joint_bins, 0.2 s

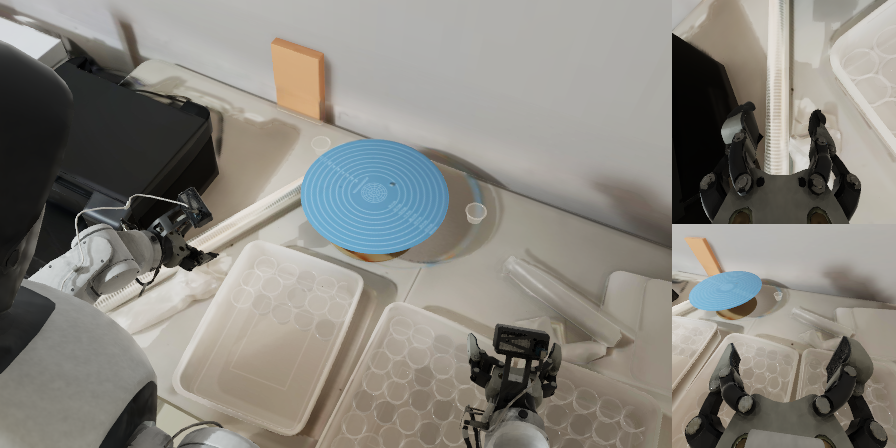R joints -101 -59 127 -101 -47 -38 26, 439 -472 218, 94 23 -24, 24 -97 0, 120. L joints 85 -84 -73 -101 99 -11 -45, 478 138 71, 74 -18 -65, -44 -86 -27, 67. Camera -66 -405 1108, 54 25 -81, 41 -91 0

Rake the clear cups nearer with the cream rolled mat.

128 128 128 128 128 128 127 255 128 128 128 128 128 128 128 140
